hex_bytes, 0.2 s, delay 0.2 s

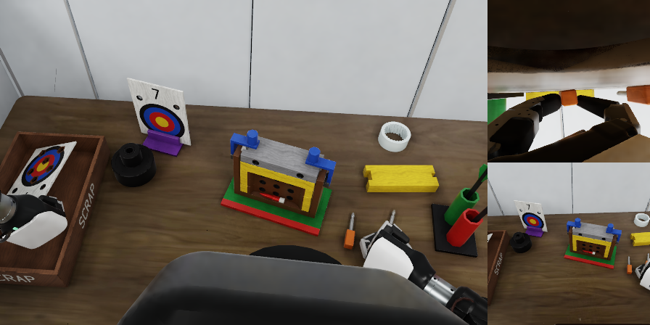R 288 801 430, 21 44 87, -97 -5 25, 16, tips -5 125 180, -4 159 176, -14 122 115, -33 124 111, -52 128 109. L -436 762 482, -43 47 77, 45 85 -26, 4, tips 9 133 173, 7 155 171, 17 123 114, 36 124 110, 55 128 108. Camera 815, 0 79 61, 100 0 0

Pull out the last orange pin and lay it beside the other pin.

7FA8067F97FF80E7FA8398007F080480080D8038008008008008008008008008007FC802807800800800A5C8007F180580180D804800800800800800800800800800
